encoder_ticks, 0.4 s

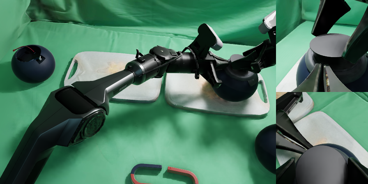R joints -6 130 -113 49 68 -74, 528 -189 155, 31 65 -69, 82 -55 -15, 63. L joints -30 146 -124 -82 32 95, 524 -142 131, 41 -86 -30, -90 -43 0, 3. Camera 18 17 615, 59 11 -80, 18 -98 0
1980,3523,758,2608,2817,1205,63,1704,3703,633,1111,2408,3134,3

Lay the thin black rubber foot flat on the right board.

1976,3515,762,2612,2816,1209,59,1706,3708,624,1133,2410,3113,3
